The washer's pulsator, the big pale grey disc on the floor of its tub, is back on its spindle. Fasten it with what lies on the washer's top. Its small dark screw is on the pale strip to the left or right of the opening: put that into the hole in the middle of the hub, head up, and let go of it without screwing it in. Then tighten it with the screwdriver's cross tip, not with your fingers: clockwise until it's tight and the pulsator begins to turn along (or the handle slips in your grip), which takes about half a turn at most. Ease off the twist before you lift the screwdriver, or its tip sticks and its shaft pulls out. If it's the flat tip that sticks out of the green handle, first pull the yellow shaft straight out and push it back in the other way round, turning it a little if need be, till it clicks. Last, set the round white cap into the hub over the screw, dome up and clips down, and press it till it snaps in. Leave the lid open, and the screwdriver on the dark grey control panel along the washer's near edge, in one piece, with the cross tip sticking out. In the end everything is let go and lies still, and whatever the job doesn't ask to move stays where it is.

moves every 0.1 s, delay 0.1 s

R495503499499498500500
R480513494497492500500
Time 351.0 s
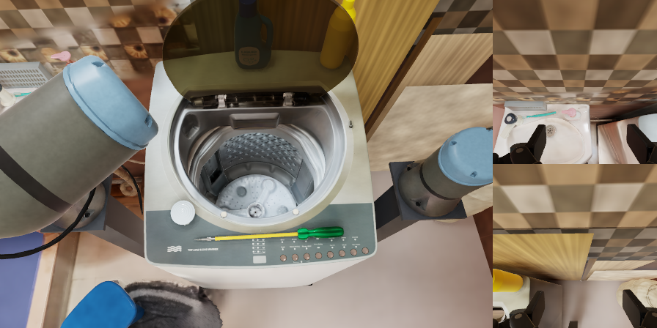C566 R626606419498588547600500504087 L366602411498586550600500504088

R459526487493484499500
R441539476489475498500
R430548465487469498500
R425555452485464497500
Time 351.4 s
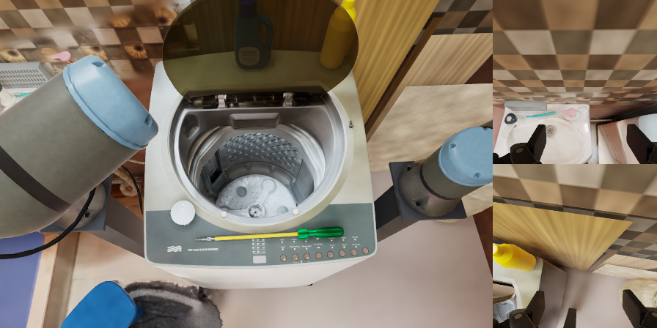C566 R607618411488593534595500531087 L366602411498586550600500504088

R427559439484461496500
R434559429483458494500
R447558422483458494500
R460554421483460493500
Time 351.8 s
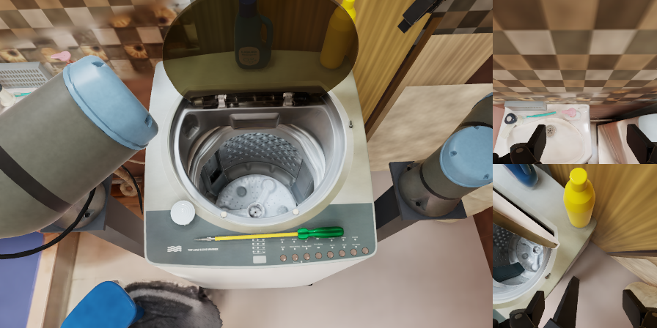C566 R582640387484599506567506574087 L366602411498586550600500504088

R474548423485463493500
R486541431487467493500
R495533443489472494500
R501525458492479495500
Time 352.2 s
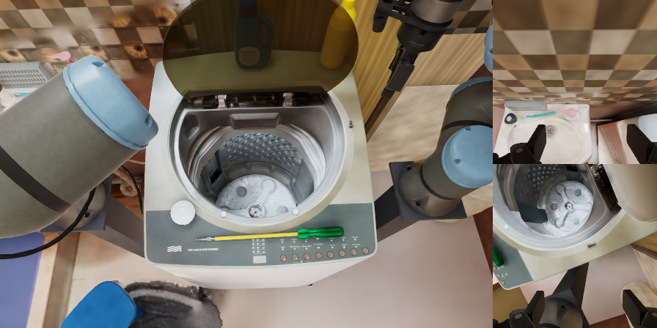C566 R576656361495599484531517593087 L366602411498586550600500504088

R502515474495487496500
R501507488498495498500
R500502497
hold
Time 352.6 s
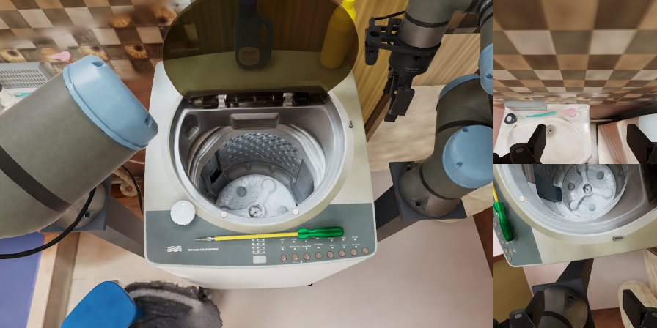C566 R576660354501598479522520596087 L366602411498586550600500504088

hold
hold
R500501500500499501500
R499503501501496501500
R498506503501491502500
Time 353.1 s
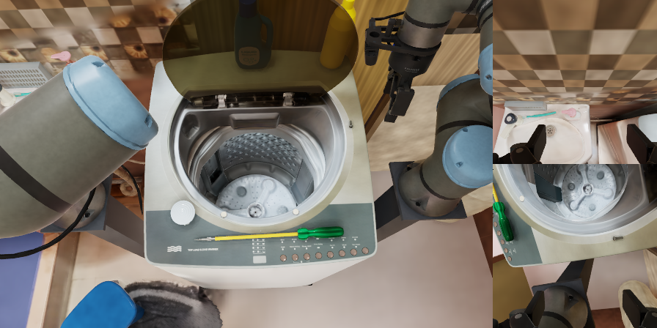C566 R576660354500598480520520596087 L366602411498586550600500504088

R497509506502487502500
R496513507503483503500
R496516509504480503500
R495518509505476504500
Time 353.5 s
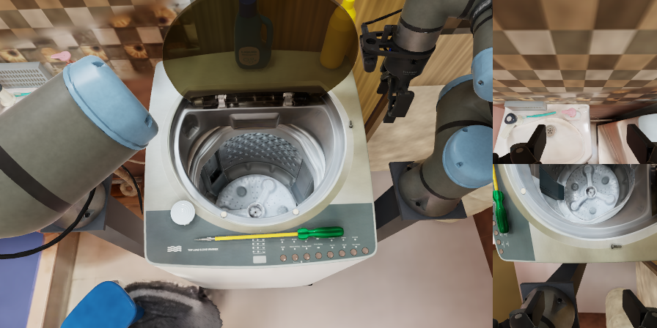C566 R575664357500599483500517599087 L366602411498586550600500504088

R495519511505473504500
R494520511506471504500
R494521512506469503500
R494522511506468503500
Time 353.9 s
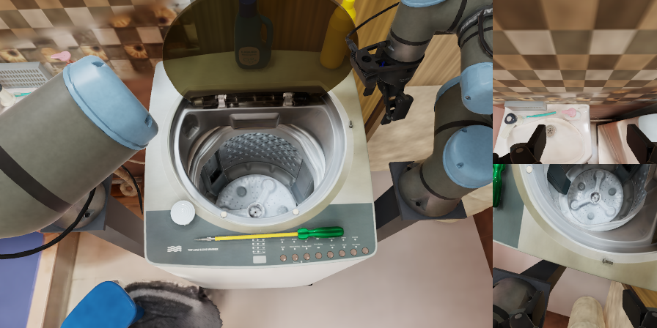C566 R573671361500600490464509593087 L366602411498586550600500504088

R495523512506466502500
R496523512506466502500
R496522512506466501500
R496520511506467500500
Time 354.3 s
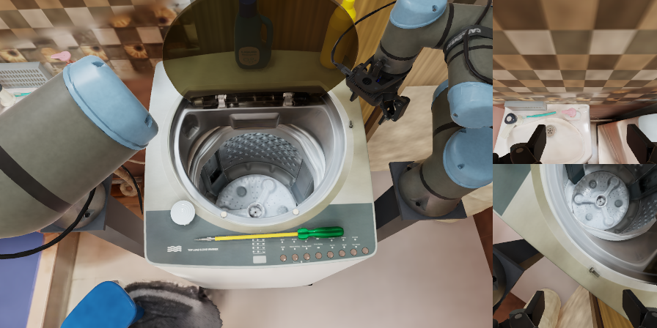C566 R571680365500600498428501570087 L366602411498586550600500504088

R497519511506468499500
R497518510506470499500
R498517510505472499500
R498515508505474499500
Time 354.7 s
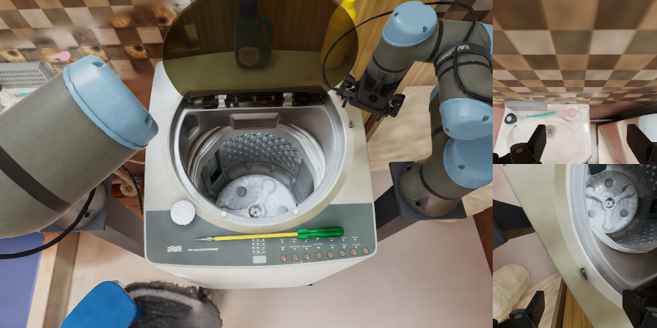C566 R570687369500600505407498537087 L366602411498586550600500504088

R499513508504477499500
R499511506504480499500
R500509506503484498500
R500506504503488499500
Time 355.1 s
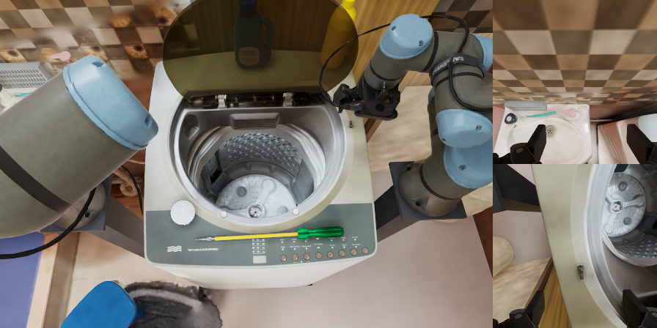C566 R570691371500599510401498511087 L366602411498586550600500504088

R500503503501493499500
R499501501501497500500
hold
hold
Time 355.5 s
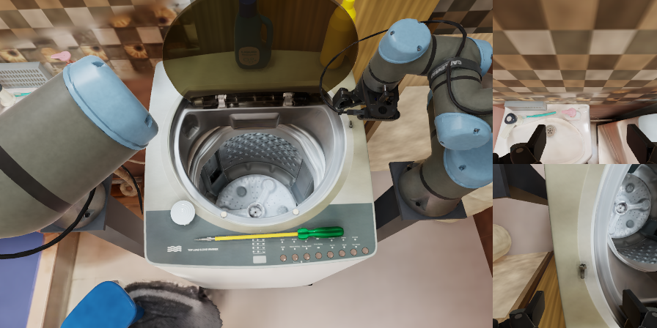C566 R570692372500599512400499505087 L366602411498586550600500504088

hold
hold
R500508501
R500521503500501500500
R501527504
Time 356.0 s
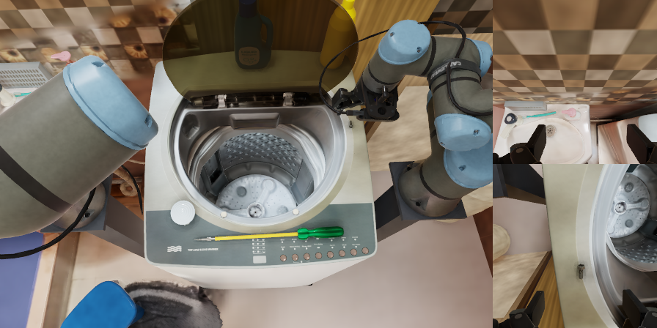C566 R569694372499599512400499505087 L366602411498586550600500504088

R501517503
R500505501
hold
hold
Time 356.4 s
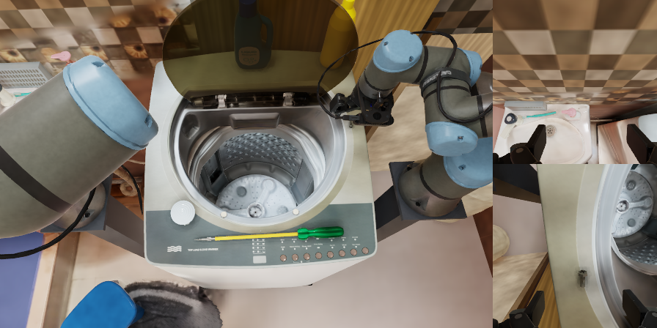C566 R570699373500599512400499506087 L366602411498586550600500504088

hold
R500502500500501500475 L500500500500500500460
R500504501500501500475 L500500500500500500460
R500506501500501500460 L500500500500500500460
R500506501500501500467 L500500500500500500460
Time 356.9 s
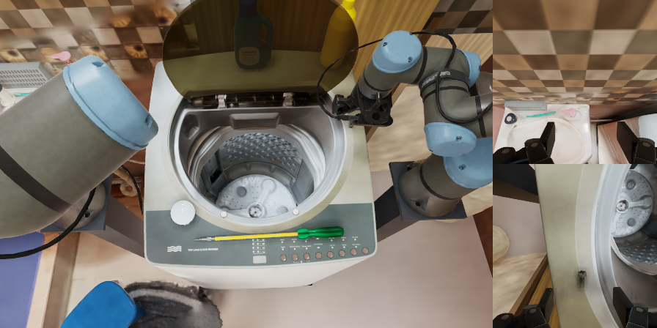C566 R569700373500599512400499507062 L366602411498586550600500504055

R500506501500501500461 L500500500500500500473
R500505501500501500474 L500500500500500500480
R501505501500500500482 L500500500500500500494
R501505500500500500494
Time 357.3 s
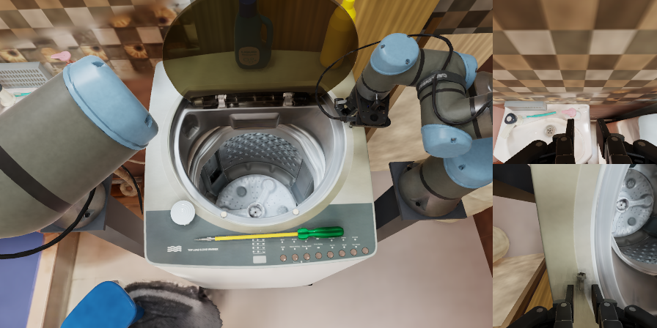C566 R569701374500599512400499508023 L366602411498586550600500504028

R501504500500500500477
R502501500500500500482
R500500500500500500482
R500500500500500500494
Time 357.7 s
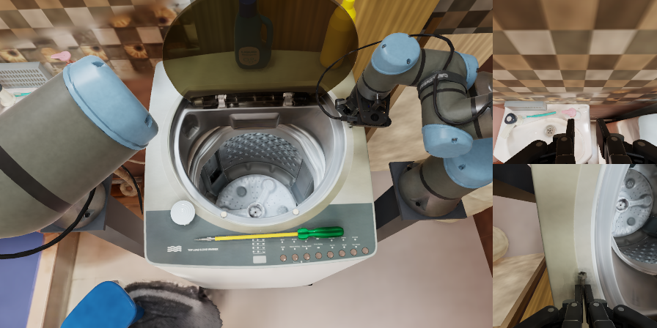C566 R569701374499599512400498508005 L366602411498586550600500504027

R502496499500500500495
R502499499500500499495
R501498499500500500495
hold
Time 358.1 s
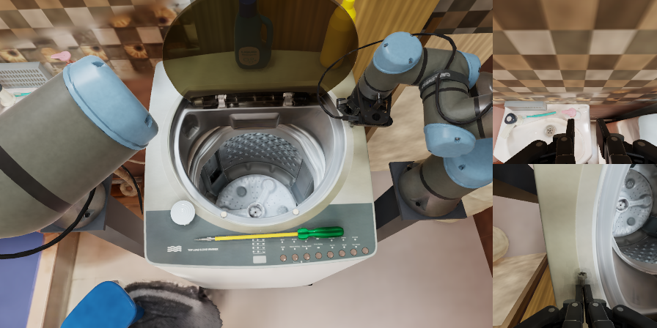C566 R570700374500599512400499508005 L366602411498586550600500504027

hold
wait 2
R501495499
R500488498
R500483498
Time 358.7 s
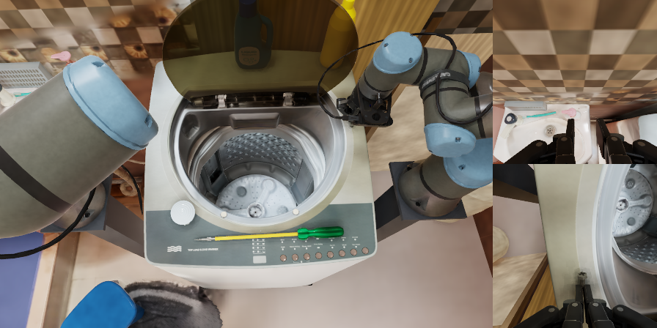C566 R570699373499599512400498508005 L366602411498586550600500504027

R499483498
R500490499
R499495499
hold
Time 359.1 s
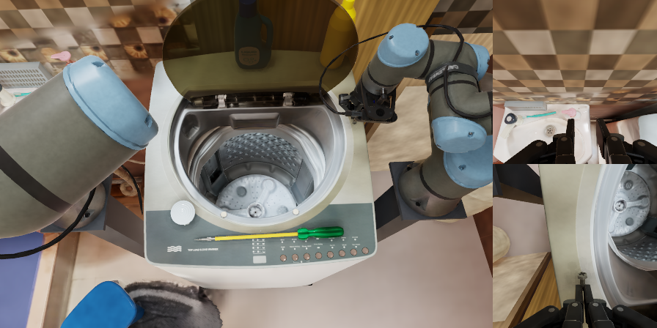C566 R570695373499599512400498508005 L366602411498586550600500504027

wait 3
R498498500
R492492499500503500495
R484483497499506501495
R475474494499510501495
R469466492498512501495
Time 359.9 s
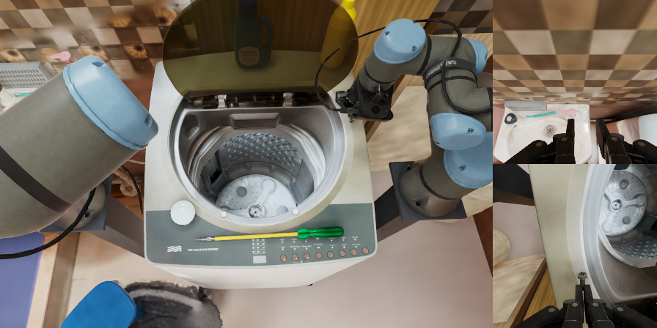C566 R565689372499599511401497514005 L366602411498586550600500504027

R464459489498514501495
R461452486498516501495
R459447483498518501495
R458442480498520501495
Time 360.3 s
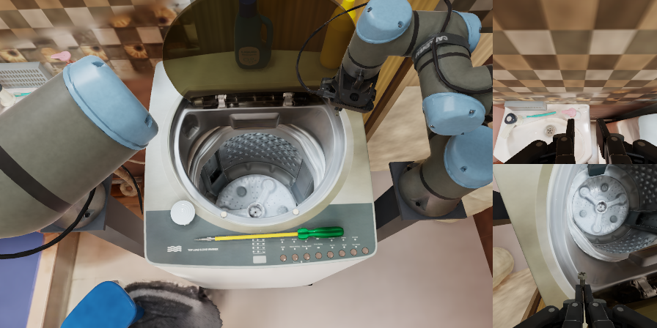C566 R551672367500600509406497534005 L366602411498586550600500504027

R459439478497521501495
R461437475498521501495
R464438474498521500495
R468438473498521500495
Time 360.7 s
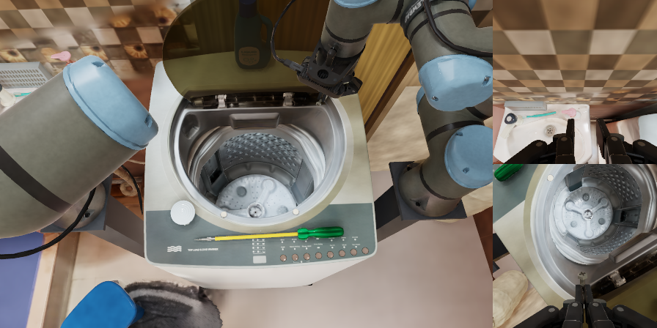C566 R536649358500600506418497558005 L366602411498586550600500504027

R472440473498521499495
R477443473499520499495
R481448474499518499495
R485454476499516499495
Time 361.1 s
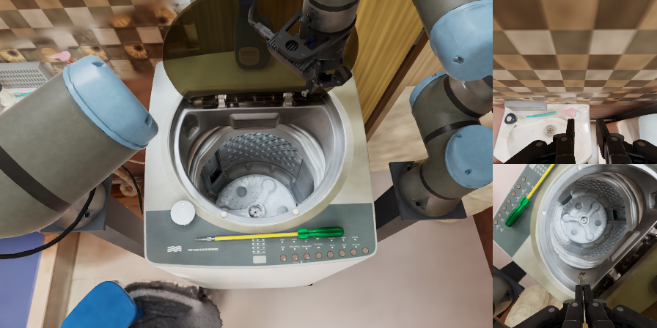C566 R527628348503600504436499577005 L366602411498586550600500504027

R489460480499514499495
R492468483500512499495
R495476488500509500495
R497486492500505500495
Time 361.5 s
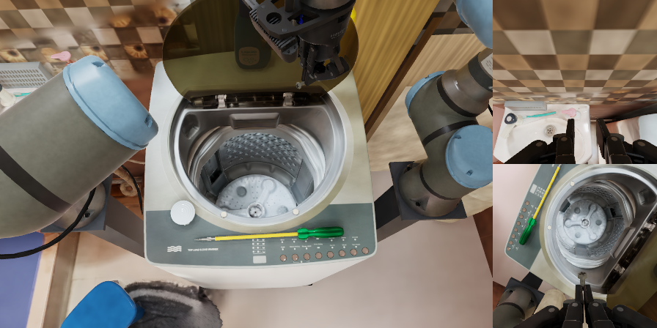C566 R524615342504600503449500586005 L366602411498586550600500504027

R499494497
hold
hold
hold
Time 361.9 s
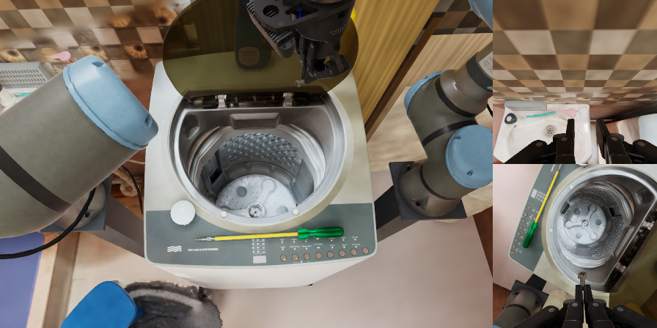C566 R524613341504600503450500587005 L366602411498586550600500504027

hold
L501499501
L506498505501502503500
L512495511502505506500
L520492518503508509500
L528489523505510511500
L538485527508511513500
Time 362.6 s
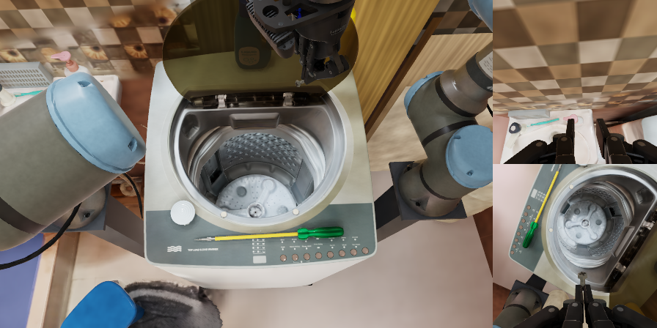C566 R524613341504600503450500587005 L372599417494584554599510496027

L548480528511512513500
L558476528513512512500
L567471525515513511500
L576467519518513509500
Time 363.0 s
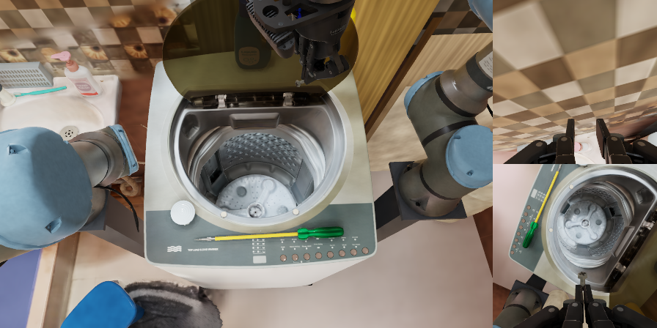C566 R524613341504600503450500587005 L392590428490573568595528484027

L582464511520513506500
L585463502520513502500
L585463493520512499500
L581464484519511496500
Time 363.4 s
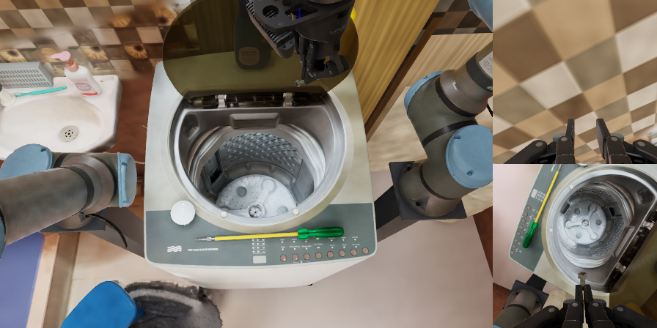C566 R524613341504600503450500587005 L423576430500553585590538477027

L574466478517510494500
L563471474514509493500
L551476475511508494500
L537483479509506495500
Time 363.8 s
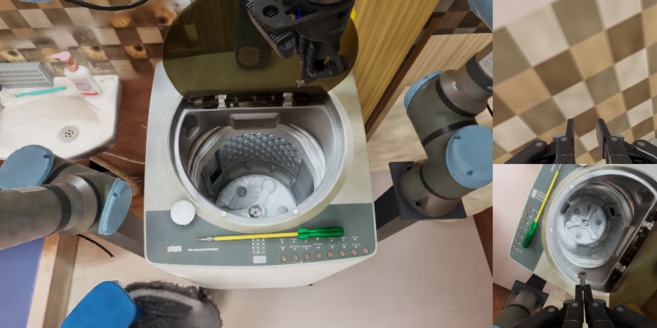C566 R524613341504600503450500587005 L447564421514534593590536474027

L522490487505504496500
L509496494502502498500
L502500498
hold
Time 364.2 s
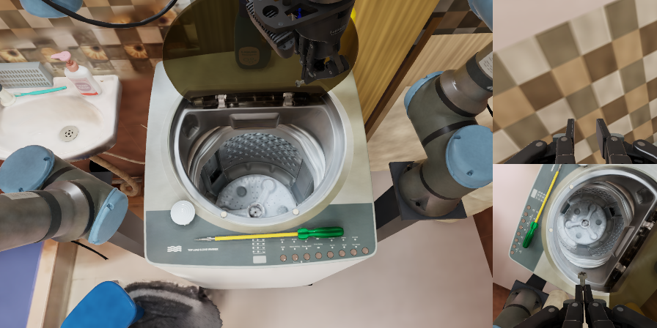C566 R524613341504600503450500587005 L453562418518530594590534472027

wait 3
L503501500
L510504499501502499500
L522510497502504497500
L534516493503507496500
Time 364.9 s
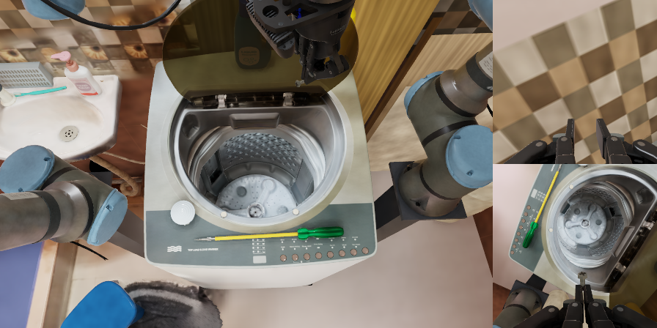C566 R524613341504600503450500587005 L456563417520528594590533471027

L545522489503509495500
L553527482504511494500
L559531474504513492500
L561534465504514491500
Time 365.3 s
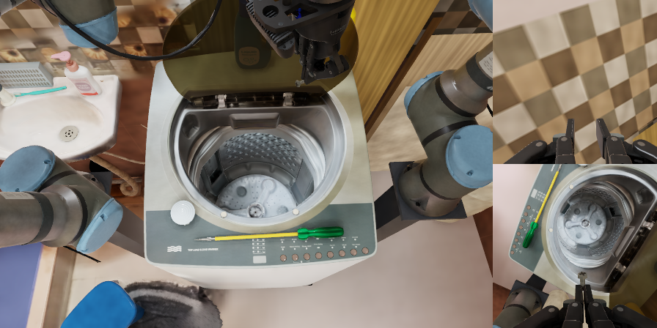C566 R524613341504600503450500587005 L474572411535521591587528460027

L561537456503515491500
L559539446503516490500
L555540437503517489500
L548540430502518489500
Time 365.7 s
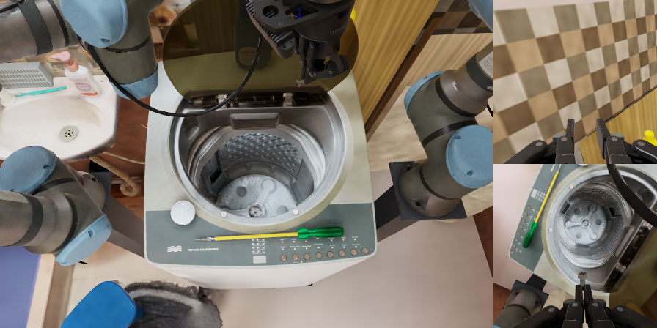C566 R524613341504600503450500587005 L496585393554511583581519444027

L540539425501518489500
L530537422501517489500
L521534421501517489500
L512531424500516490500
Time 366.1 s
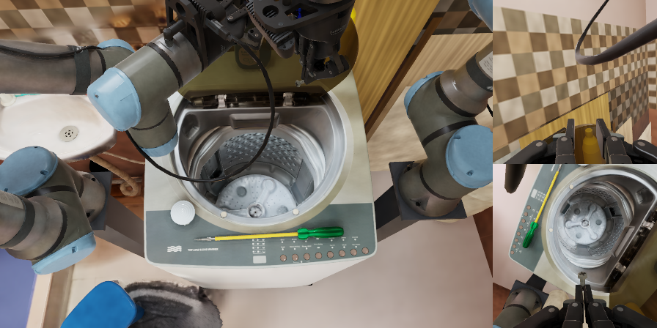C566 R524613341504600503450500587005 L508597368571502571570511430027

L505527429499515491500
L499523436499513492500
L495519445499512494500
L494515455499510495500
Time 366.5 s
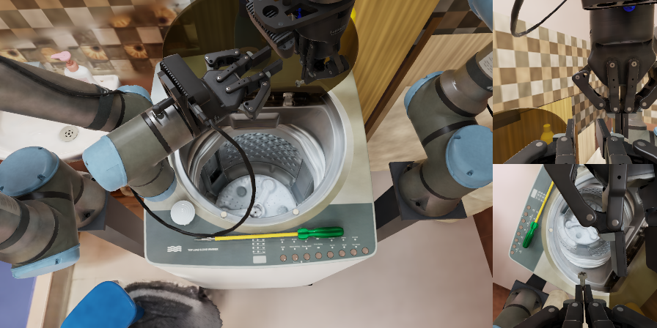C566 R524613341504600503450500587005 L509607340583492555555503417027

L494511467499507496500
L496507480499504497500
L498504492
L500502498
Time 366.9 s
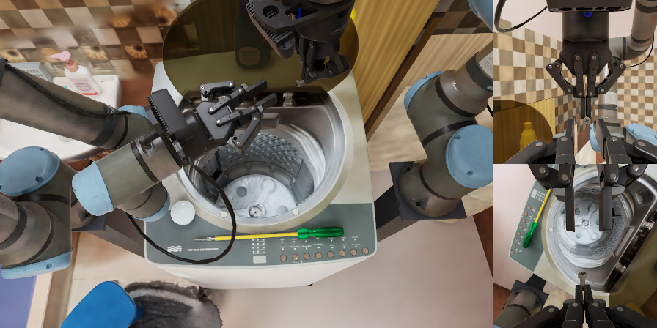C566 R524613341504600503450500587005 L508610332586489550550500413027

hold
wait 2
L513501506500499501500
L536503517499498502500
L546504522499497503500
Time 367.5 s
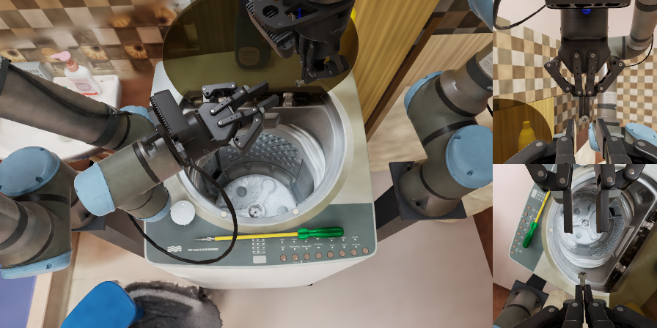C566 R524613341504600503450500587005 L512611333586491550550500414027

L530503515
L509501505
hold
hold
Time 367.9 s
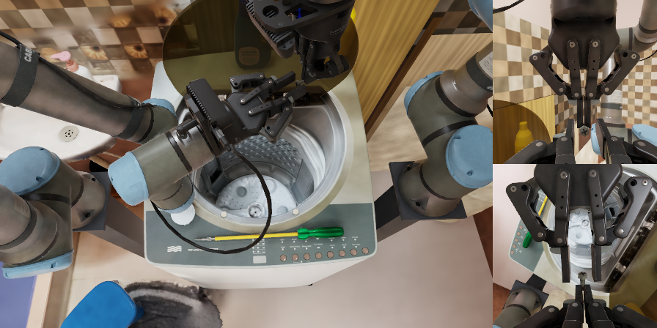C566 R524613341504600503450500587005 L520611337585493552552500415027

hold
L500500500500500500473
L500500500500500500473
L500500500500500500473
L500500500500501500489
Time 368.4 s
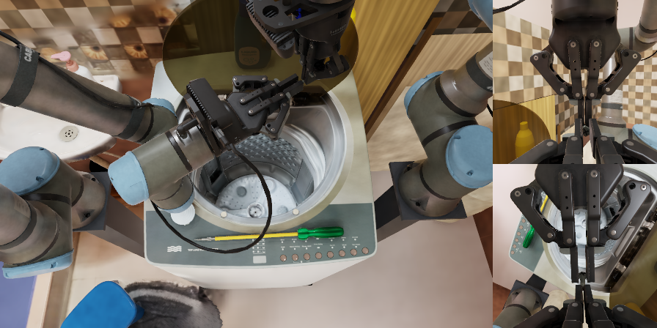C566 R524613341504600503450500587005 L520611337585493552552500415011

L500500500500501500489
L500500500500500500489
hold
hold
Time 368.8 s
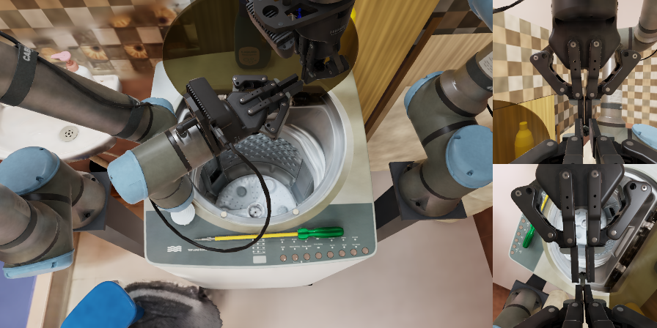C566 R524613341504600503450500587005 L520611337585493552552500415011

hold
hold
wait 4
R500501500500500500527
R500501500500500500527
